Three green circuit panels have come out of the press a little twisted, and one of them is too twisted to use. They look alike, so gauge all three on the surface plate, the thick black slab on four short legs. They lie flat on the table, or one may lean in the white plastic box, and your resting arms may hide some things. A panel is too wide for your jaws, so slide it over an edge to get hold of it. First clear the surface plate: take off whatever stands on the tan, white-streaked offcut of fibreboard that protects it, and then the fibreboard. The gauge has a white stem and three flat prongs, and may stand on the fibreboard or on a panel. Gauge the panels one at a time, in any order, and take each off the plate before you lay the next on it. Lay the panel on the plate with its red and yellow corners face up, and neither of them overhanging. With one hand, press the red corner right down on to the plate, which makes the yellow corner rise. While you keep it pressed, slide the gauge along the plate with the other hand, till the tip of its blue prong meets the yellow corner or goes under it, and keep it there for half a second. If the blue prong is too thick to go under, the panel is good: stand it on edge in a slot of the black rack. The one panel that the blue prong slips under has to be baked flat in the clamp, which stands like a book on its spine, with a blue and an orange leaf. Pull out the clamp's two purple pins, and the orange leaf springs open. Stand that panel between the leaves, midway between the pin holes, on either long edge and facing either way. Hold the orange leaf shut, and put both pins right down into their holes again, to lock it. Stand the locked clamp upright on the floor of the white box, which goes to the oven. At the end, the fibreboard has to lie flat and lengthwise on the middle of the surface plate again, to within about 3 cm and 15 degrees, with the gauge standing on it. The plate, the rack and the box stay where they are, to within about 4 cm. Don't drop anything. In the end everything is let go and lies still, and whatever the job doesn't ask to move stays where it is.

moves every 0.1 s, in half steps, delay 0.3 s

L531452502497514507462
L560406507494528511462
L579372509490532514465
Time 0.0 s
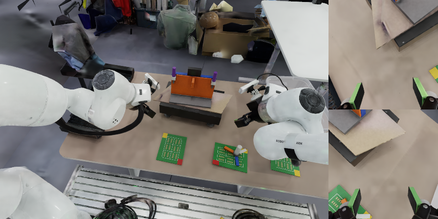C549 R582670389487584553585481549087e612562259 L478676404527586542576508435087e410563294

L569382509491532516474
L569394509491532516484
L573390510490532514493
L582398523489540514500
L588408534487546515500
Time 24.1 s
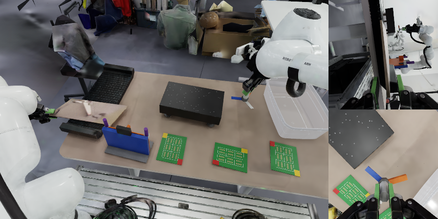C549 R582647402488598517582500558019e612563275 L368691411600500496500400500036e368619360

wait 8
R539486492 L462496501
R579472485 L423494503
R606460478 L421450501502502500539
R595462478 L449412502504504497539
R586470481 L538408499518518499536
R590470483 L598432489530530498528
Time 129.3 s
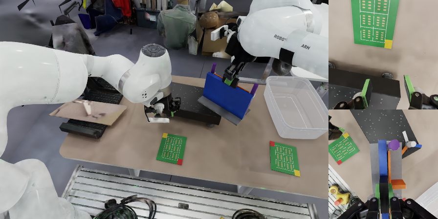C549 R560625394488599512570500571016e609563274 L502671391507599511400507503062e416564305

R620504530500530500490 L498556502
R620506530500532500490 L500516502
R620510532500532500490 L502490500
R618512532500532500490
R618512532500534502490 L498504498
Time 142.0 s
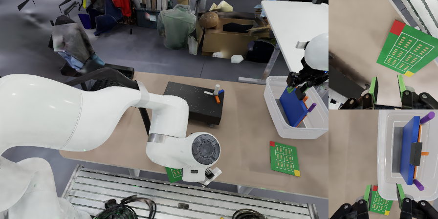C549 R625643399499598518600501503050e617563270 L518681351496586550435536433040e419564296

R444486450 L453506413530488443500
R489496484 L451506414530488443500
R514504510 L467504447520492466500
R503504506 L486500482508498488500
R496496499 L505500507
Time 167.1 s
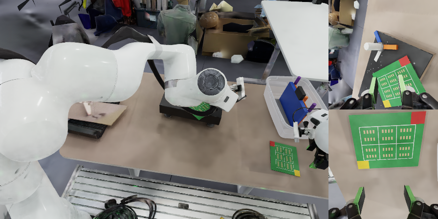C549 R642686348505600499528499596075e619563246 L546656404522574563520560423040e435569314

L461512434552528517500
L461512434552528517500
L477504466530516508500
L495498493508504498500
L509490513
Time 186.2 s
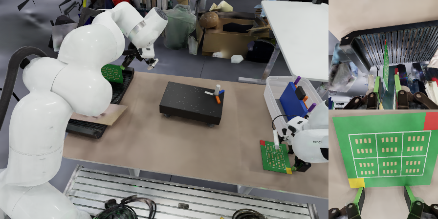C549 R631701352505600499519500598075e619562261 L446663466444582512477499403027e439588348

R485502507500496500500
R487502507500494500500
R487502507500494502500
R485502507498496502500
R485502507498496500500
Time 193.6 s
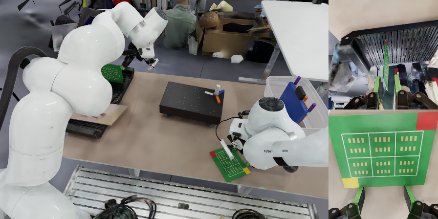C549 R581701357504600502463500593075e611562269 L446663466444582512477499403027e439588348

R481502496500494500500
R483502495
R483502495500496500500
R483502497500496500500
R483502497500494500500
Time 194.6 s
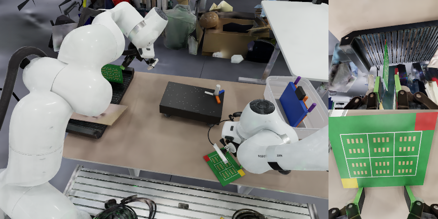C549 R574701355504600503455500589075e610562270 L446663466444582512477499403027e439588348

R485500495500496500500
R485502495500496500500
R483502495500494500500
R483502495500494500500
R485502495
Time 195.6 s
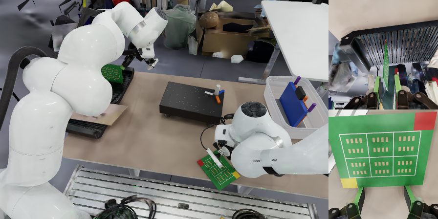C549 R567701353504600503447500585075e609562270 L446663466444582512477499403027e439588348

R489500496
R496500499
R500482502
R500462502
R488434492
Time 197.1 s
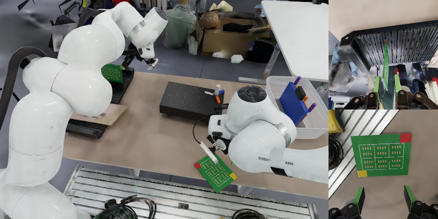C549 R557680347504600503445500583075e615562256 L446663466444582512477499403027e439588348

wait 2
R498488523504526501474 L513460483506502499513
R499478547509552504474 L528418466509504496513
R498472562511560506478 L550440423519508490509
R497478558509560506488 L560500399526510487500
R494478554509560506500 L566548388532514486500
R496476556511558506500 L565534392532514484500
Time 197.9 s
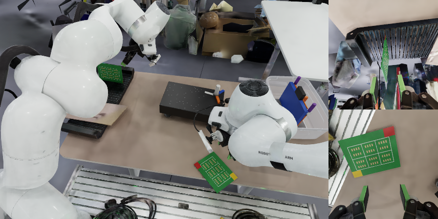C549 R557676353502600506468495594057e614562257 L451653462447583518475505403039e437582341

R498476555511558506500 L564516396530514484500
R496476556511560506500 L563522394530512486500
R496474556509560506500 L565528394530512486500
R497476558509560506500 L568522395530512484500
R498476555509560506500 L564518398525512483500
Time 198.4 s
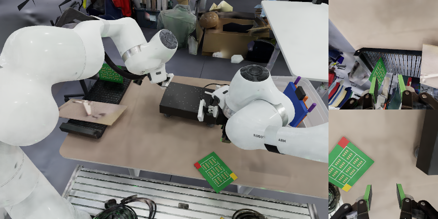C549 R556669367501599515524485596050e610562261 L469658434462581545468534412039e425567315

R496476556511560504500 L564520396524512485500
R496476556511560504500 L566522396522512486500
R496476556509560506500 L568520395521512484500
R499474557509560506500 L568520395517512484500
R498474555509560504500 L568520397515512485500
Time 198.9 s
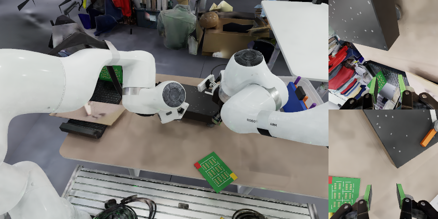C549 R556662382505597522573481566050e607562268 L487665406479572566465557426039e416563300

R496474556509560504500 L570520397513512485500
R496476556509560506500 L568518397511510486500
R499474557511560506500 L566520398507510484500
R496474556511560506500 L570522397505512485500
R496476556509560506500 L570524397504512487500
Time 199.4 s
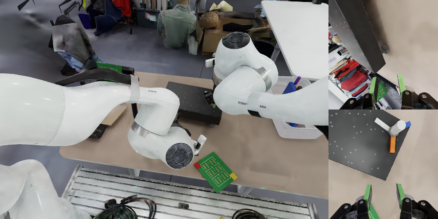C549 R555655396513596526598483514050e604564278 L506670377497564577467572439039e415563294

R496476556509560504500 L570522397504512487500
R497474558509562504500 L572520397501512485500
R494474556509562506500 L572520399499512486500
R499480557509560506500 L572520399499510486500
R501486557509558506500 L574520396501510485500
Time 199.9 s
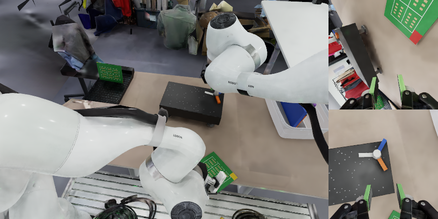C549 R555649409521595525592490462050e601568289 L522675352513561578470577444039e420564293

R505530546507538503500 L573524394501512485500
R513568534502518500500 L573522394501512485500
R513558516502506500500 L544512443500506492500
R503516507 L516502487
R499486496 L500498512
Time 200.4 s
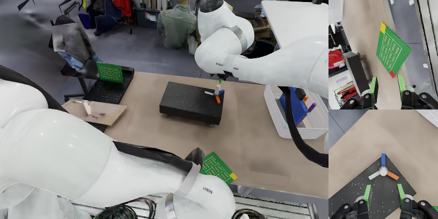C549 R556649423528594520561499421050e596576304 L542682321531559575475581447039e433566294

R499496496
R498508500
R498506502
hold
hold
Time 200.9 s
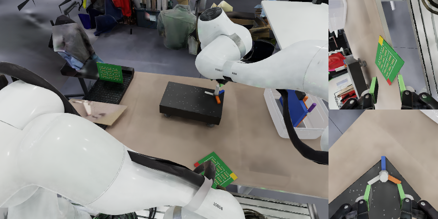C549 R557653424528594520560500420050e596577305 L545683317533558574476582447039e438567295

L508530509
L516560519
R507522505 L520576529
R514544510 L522562530
R514554511 L519534525
R512544510 L514524522
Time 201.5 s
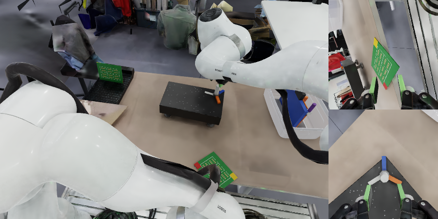C549 R557654424528594520560500420050e596577306 L547691319533558575476582448039e443569298

R509530506 L513522526
R509532506 L514522528
R507522507 L509514517
R503508504 L505504503
R500496500500502500460 L501498496500502500460
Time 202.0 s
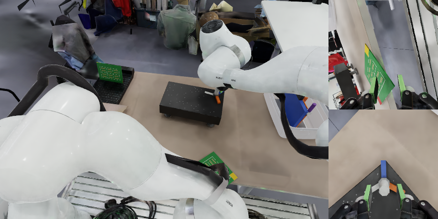C549 R560664426528594520560500420050e596579308 L551699326533558575476582448039e452574303

R500498500500502500460 L500500498500500500460
R500500500500500500460 L498500502500500500464
R498500500500500500463 L500500502500500500472
R500500500500500500472 L498506498498500500478
R500500500500500500481 L498510498498500500479
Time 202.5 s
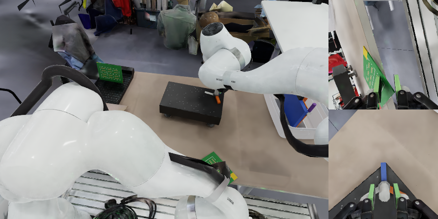C549 R561666427528594520559500419032e596579309 L552700327534557575476582448024e454575304

R500500500500500500481 L498510498498500500479
R500500500500500500481 L498510498498500500479
L498508498
L498508498
L498508498
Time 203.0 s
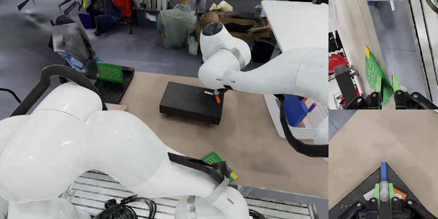C549 R561666427528594520559500419019e597579308 L552699327534557575476582449021e452574303

L498508498
R502464498500494500490 L498468502
R506428497500488500490 L501428506
R513426485500466500490 L502398508
R518458476498446500490 L497404507498500502486
R521494474500440502490 L497416505496500503492
R524496475500440502490 L501412506
R519490474500438502490 L501442506
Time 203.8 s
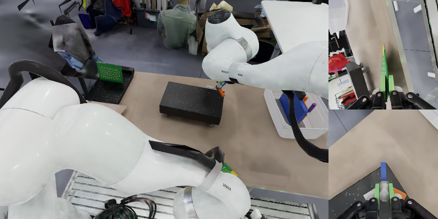C549 R561654426526594524569499428019e598576304 L553686329534557575477582448008e444570300

R519492474500440502490 L500482500
R520494476500440502490 L498514498
R518494476498440502490
R517492474498440502490 L502492502
R520492476500440502490 L502494502
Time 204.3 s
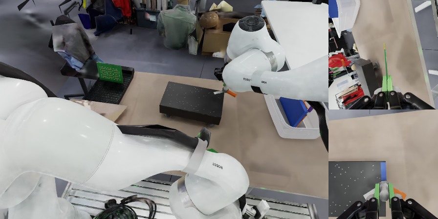C549 R567652420507594534598499483019e605567289 L552671329534559574475581447003e433566296

R520492476501440504490
R520494476501440504490
R520492476500440502490
R519492474498440502490
R517490474498440502490
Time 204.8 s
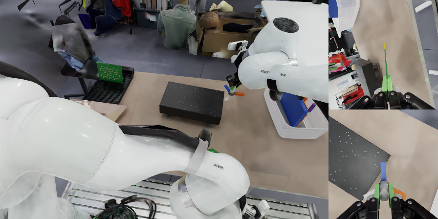C549 R572651414488594532592499539019e608564281 L553671330534558574476581447003e434566296

R520488476500440502490
R520488476500440502490
R519490474498440502490
R520490478498440502490
R519490480500440502490
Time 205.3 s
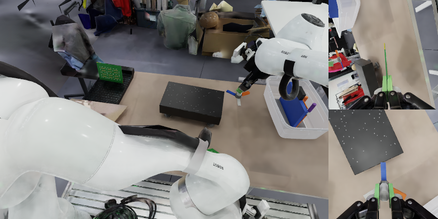C549 R577649407473594520557499582019e610564278 L553670330534558574476581447003e434566296

R510494490500466502490
R504494497498492502490
hold
hold
hold
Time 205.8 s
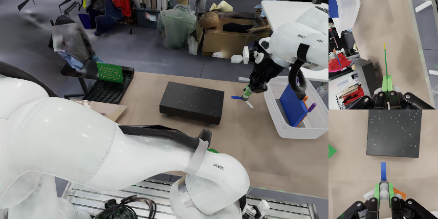C549 R581647402466594506516500599019e611564280 L553670330534558574476581447003e433566296

hold
L482464536504498499497
L467426572507498497497
L452402591509500494497
L452414580507502497497
L453428582509500496497
L456430592509500496497
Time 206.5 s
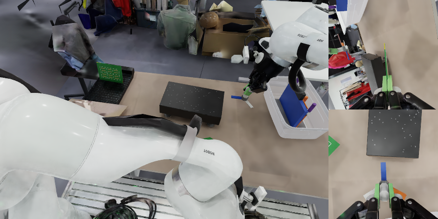C549 R581647402466594505516500599019e611564280 L549660340534554577478584451003e426565294

L448456602509500496497
L445480606509500494497
L445520608509500494497
L449538605511500494497
L452554601511500494497
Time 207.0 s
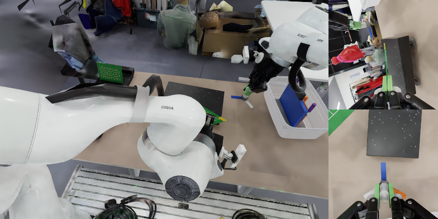C549 R581647402466594505516500599019e611564280 L536643364535546582481589459003e411563290

L458558598511500494497
L475554580505502495497
L496548562504502497497
L514542542502502498514
L513544536500500498513
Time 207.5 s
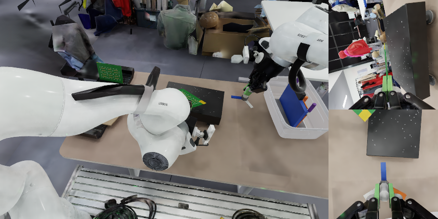C549 R581647402466594505516500599019e611564280 L523654391535536586485593467003e416563296

L507540515500500500511
L500534502
L496532491500500498508
L497532493500500498508
L495530497500500500506
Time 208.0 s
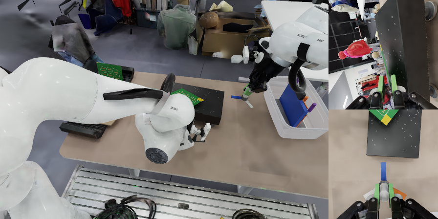C549 R581647402466594505516500599019e611564280 L525665401536535587486594468016e426565306

L497530496
L497528496
L497528496
L499516496
L500506498
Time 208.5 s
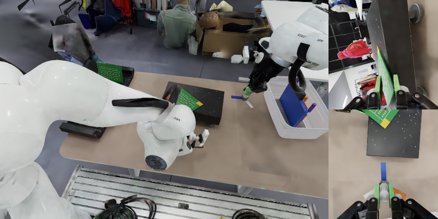C549 R581647402466594505516500599019e611564280 L525672399536534587486594469024e429566309

hold
hold
L496500499
L496500499
L496500499
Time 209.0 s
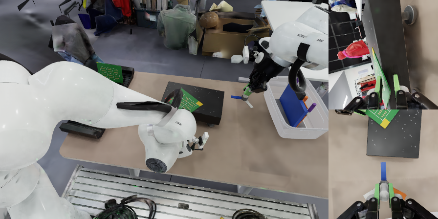C549 R581647402466594505516500599019e611564280 L525676399536534587486594469024e431567310

hold
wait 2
R453520509 L486498468498500500512
R408538518 L474494438500500500512
R384556524 L471454432500500500509
R403556525 L476422452
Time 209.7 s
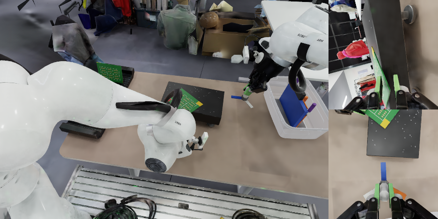C549 R580647402466594505516501599019e611564281 L524676398536535586486594468025e430566309

R454554515 L463422517481490506464
R485558507 L445448565464484513464
R505538503 L438476603452482517467
R501512504 L471488563471490510476
R496492503 L474504546476490511485
